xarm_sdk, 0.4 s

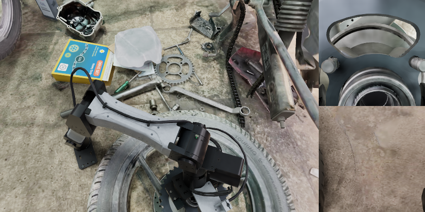R 277 -443 300, 47 1 -88, 1 -100 -1, 98. L 275 41 155, -4 -34 -94, -100 -4 6, 95. Camera 152 13 771, 22 46 -86, 91 -42 0
right.set_servo_cartesian([276.6, -443.1, 300.2, -179.3, -28.2, 0.4])
right.set_gripper_position(850)
left.set_servo_cartesian([274.5, 41.0, 155.5, 176.5, -19.7, -86.7])
left.set_gripper_position(826)

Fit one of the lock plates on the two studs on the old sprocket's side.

right.set_servo_cartesian([276.7, -443.0, 300.4, -179.3, -28.3, 0.4])
left.set_servo_cartesian([277.8, 56.3, 208.7, 177.3, -21.1, -86.0])
left.set_gripper_position(816)
